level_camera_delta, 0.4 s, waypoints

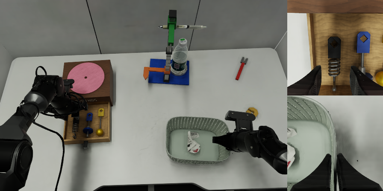R 259 799 259, -7 94 32, 99 10 -7, 4. L -281 798 357, 0 100 0, 100 0 6, 32. Camera 880, -3 88 48, 100 3 0

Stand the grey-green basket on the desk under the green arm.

R500493499499500500496 L500500500500500500501
